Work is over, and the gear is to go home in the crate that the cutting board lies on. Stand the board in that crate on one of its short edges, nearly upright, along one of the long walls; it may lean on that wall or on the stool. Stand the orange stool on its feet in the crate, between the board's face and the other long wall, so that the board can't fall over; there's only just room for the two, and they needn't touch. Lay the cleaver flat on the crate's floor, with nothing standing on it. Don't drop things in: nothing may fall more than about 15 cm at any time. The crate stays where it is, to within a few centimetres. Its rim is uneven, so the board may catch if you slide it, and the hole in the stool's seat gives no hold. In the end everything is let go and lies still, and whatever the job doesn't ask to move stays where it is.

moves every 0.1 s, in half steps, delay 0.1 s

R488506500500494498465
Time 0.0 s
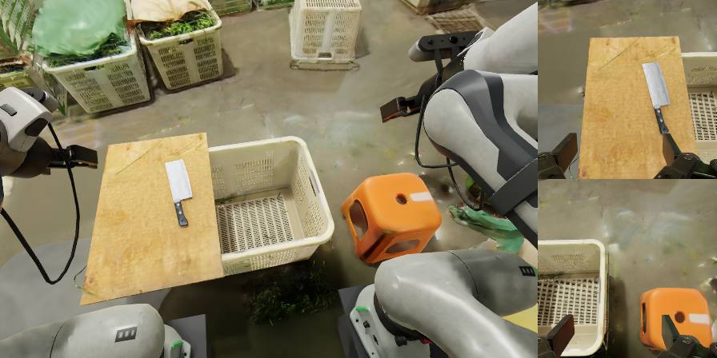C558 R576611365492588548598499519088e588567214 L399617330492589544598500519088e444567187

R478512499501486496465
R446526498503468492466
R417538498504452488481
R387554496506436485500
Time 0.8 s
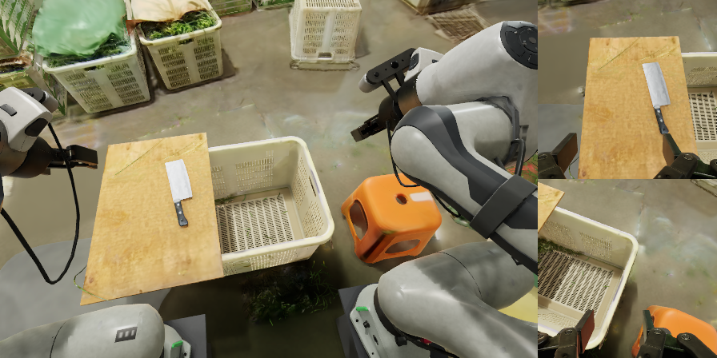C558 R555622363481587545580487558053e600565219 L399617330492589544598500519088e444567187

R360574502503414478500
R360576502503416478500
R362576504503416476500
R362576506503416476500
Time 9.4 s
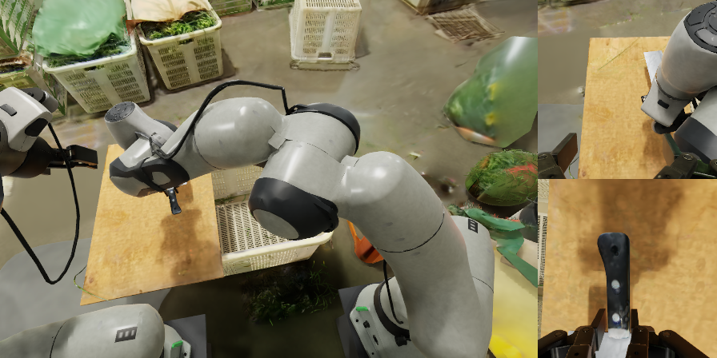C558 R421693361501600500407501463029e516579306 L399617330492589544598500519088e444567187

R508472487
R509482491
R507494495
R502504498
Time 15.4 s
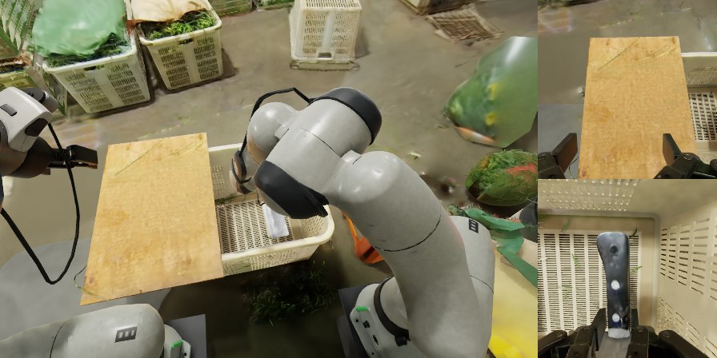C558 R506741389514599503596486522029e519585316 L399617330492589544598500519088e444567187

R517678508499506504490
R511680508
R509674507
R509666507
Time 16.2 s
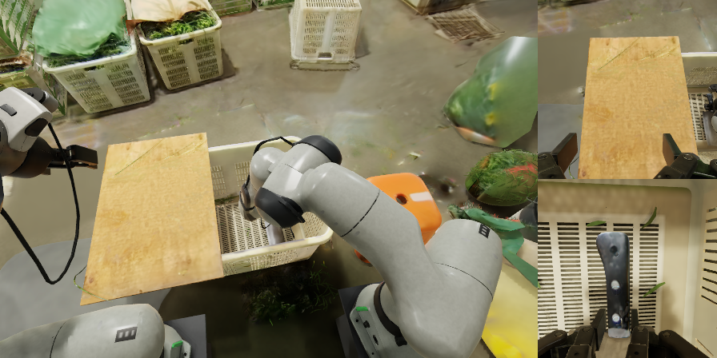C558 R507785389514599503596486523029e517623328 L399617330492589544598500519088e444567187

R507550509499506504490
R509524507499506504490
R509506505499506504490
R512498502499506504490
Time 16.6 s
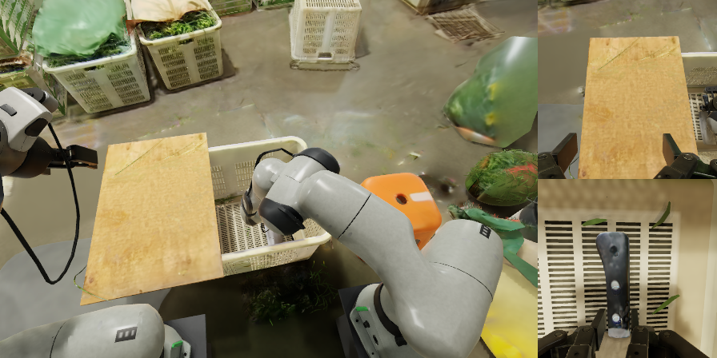C558 R506794390513599503596486523029e519632328 L399617330492589544598500519088e444567187

R514496500498506502490
R516496498498506502490
R516496498498506502490
R513496496
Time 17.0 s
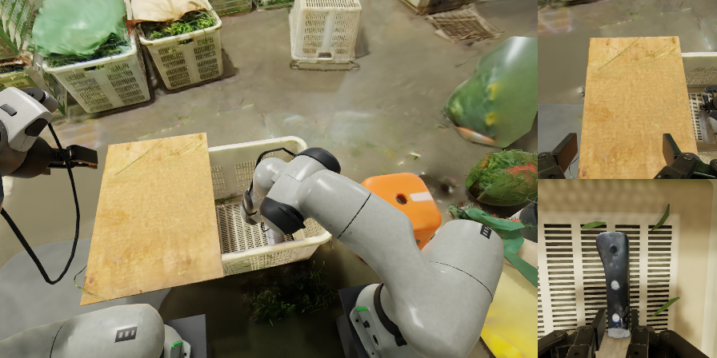C558 R507794390512599503597487521029e520633329 L399617330492589544598500519088e444567187

R507496495
R503494492
R501494492
R499494494
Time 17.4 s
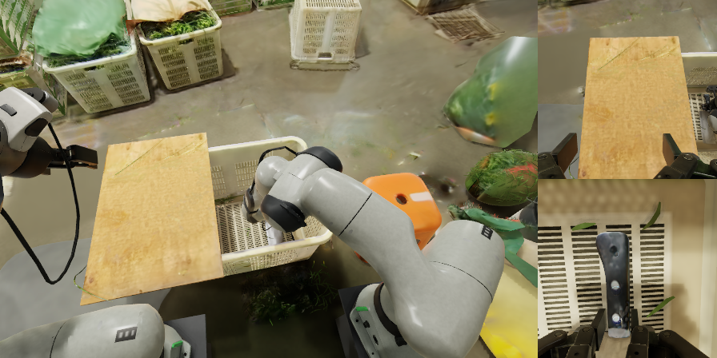C558 R508795390512599502597488519029e520633329 L399617330492589544598500519088e444567187

R501494494
R501492496
R502494498
R500494500
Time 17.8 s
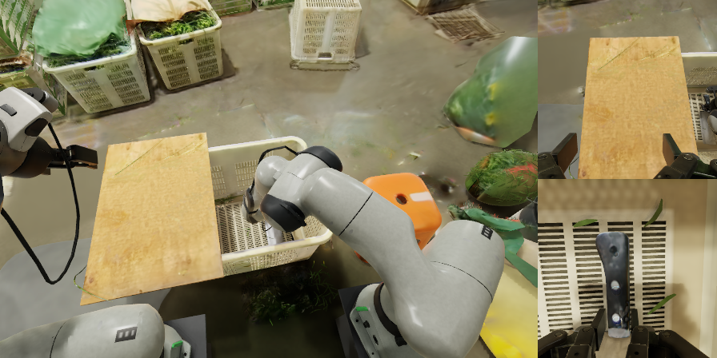C558 R508794390512599502597488520029e520632329 L399617330492589544598500519088e444567187

hold
hold
hold
hold
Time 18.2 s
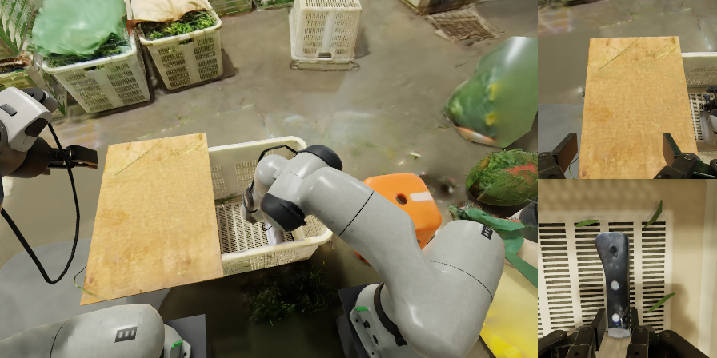C558 R508794389512599502597488520029e520631329 L399617330492589544598500519088e444567187

hold
R502502502
R504510503
R504520503
R504522503
R504524503
R504524503
R502524502
R501522504502500500520
R499522506502500500520
R499520506502500500520
R497516508502500500514
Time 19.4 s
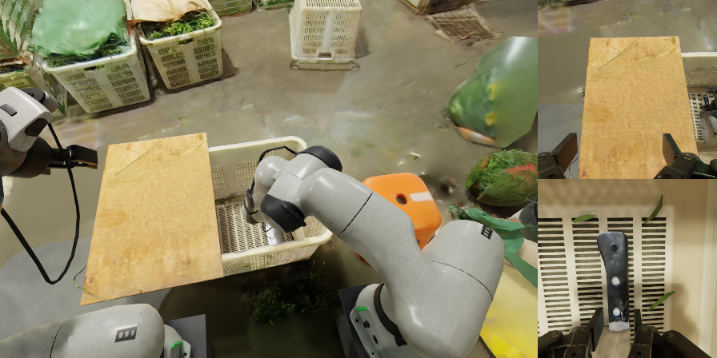C558 R508795389512599502597488521047e520633329 L399617330492589544598500519088e444567187

R497512508
R499506508
R499502506
R501498504
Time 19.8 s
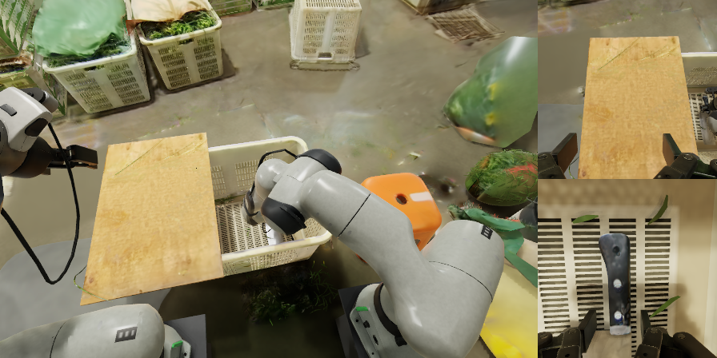C558 R508797389512599502597488521049e520635329 L399617330492589544598500519088e444567187

hold
hold
hold
hold
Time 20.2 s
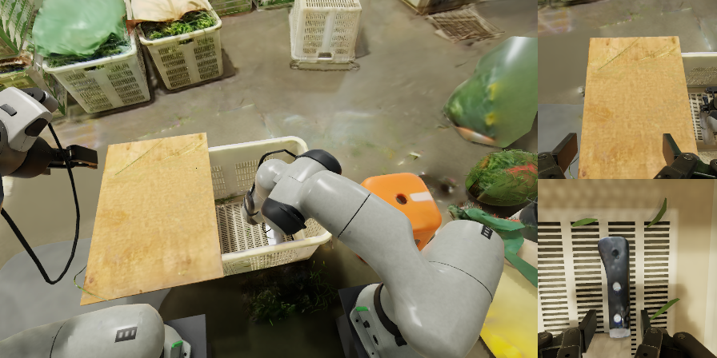C558 R508797390512599503597488520049e520635329 L399617330492589544598500519088e444567187

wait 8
R501498496
R501498496
R501498496
R501498496
R501498496
R498484498
R494470497
R490434497
R487402494
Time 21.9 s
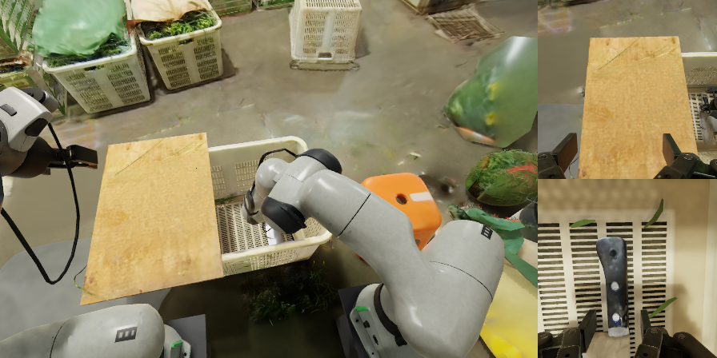C558 R508795390512599503597488520049e520633329 L399617330492589544598500519088e444567187

R483364490
R482336483
R485320478496494497500
R494312475496492497500
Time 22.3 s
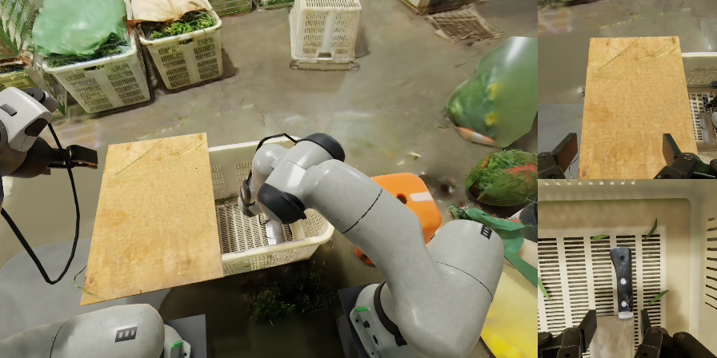C558 R504779392510599504598489519049e519618329 L399617330492589544598500519088e444567187

R502312472494490497500
R508314471492488497500
R510316471492488497500
R510318473492486497500
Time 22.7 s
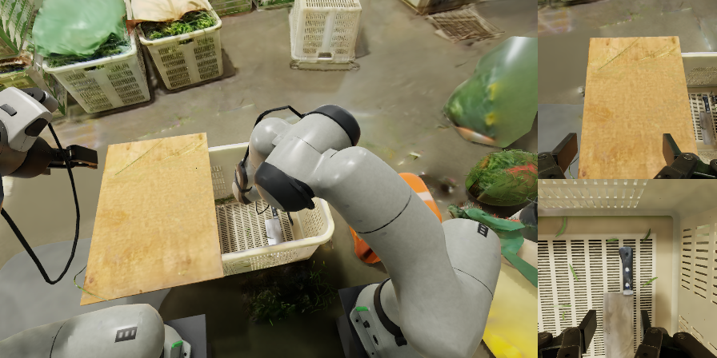C558 R502753391510599503597490521049e520594323 L399617330492589544598500519088e444567187

R508318475494486499500
R504320474494484499500
R503320476494484499500 L494510497503500496500
R501320476494486501500 L487520492503498490500
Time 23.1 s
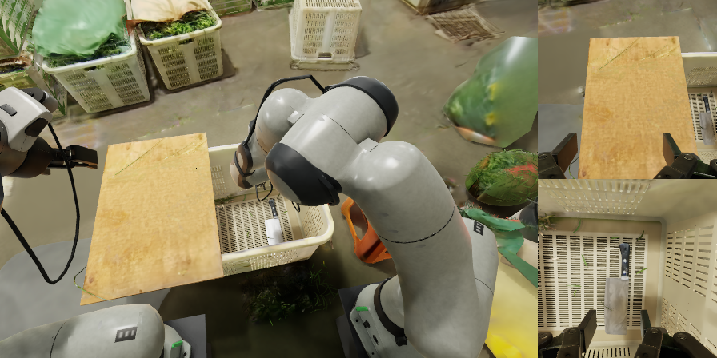C558 R502727389510599502596490527049e526574315 L399617330492589544598500519088e444567187

R508332483494484501500 L470548484509496477500
R518344488493482503500 L455572475515494468500
R548380501491476505492 L440600465520492456500
R577412515491468505492 L433618458524492447500
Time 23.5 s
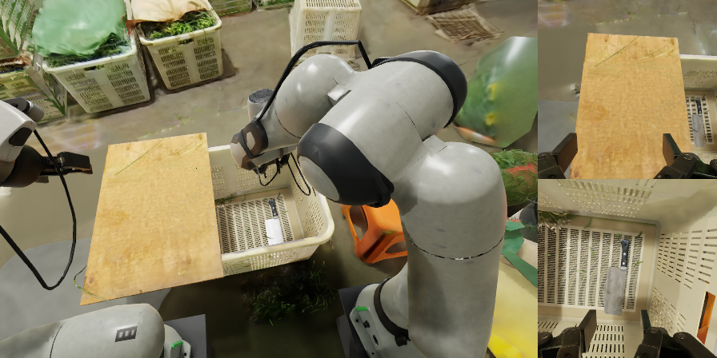C558 R505701388509600500593492535048e538558308 L393624328502588548596486522088e441568186

R613452530487456506492 L432624454526490443500
R639482544487450508500 L432626456527490441500
R654498554484446510500 L429626458527488441500
R653504558484446510500 L425628459524488443500
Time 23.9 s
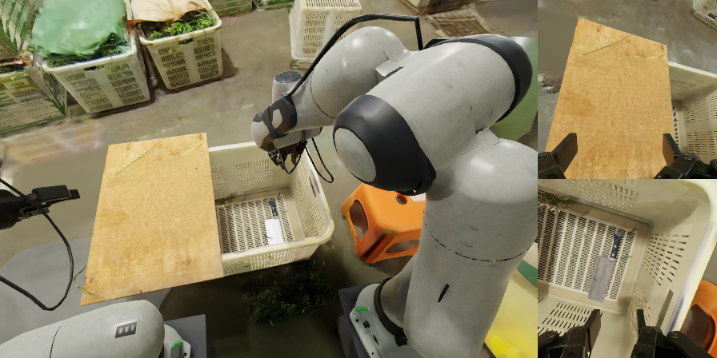C558 R521696392507600497585496552040e547553308 L384640321522578559588458522088e437569184

R645504557484444512500 L436630450520488444500
R637504558484444514500 L447624444518490446500
R630506563484444514500 L474616428516492448500
R629508571484444514500 L501608411515494450500
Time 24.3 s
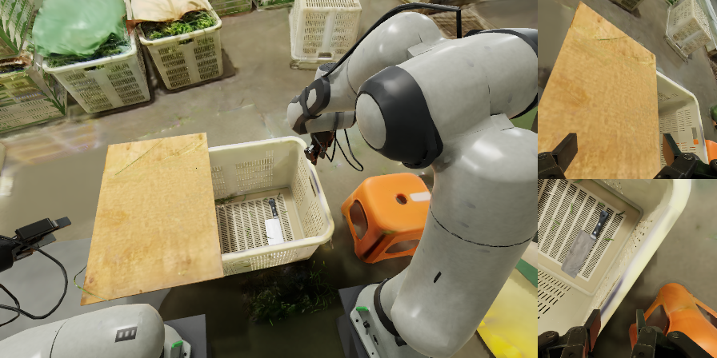C558 R548697398504599491568504573040e556553316 L376658312538560571570432521088e426567185

R632514578484444512500 L527598395517496450500
R636520582484444512500 L541592387519494450500
R637524584482444510500 L549588382519494452500
R641526585482444510500 L552590380519494454500
